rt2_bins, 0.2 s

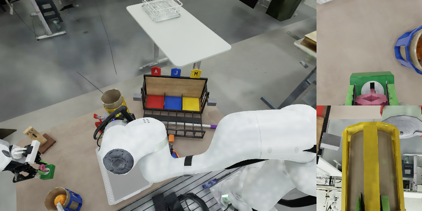R 448 19 335, 77 -15 -62, 10 99 -11, 15. L 424 365 231, -11 -32 -94, -94 33 0, 32. Camera 21 49 943, 53 -27 -80, -45 -89 0

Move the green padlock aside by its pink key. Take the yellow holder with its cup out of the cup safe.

0 129 150 123 124 130 149 255 131 147 123 128 128 118 253
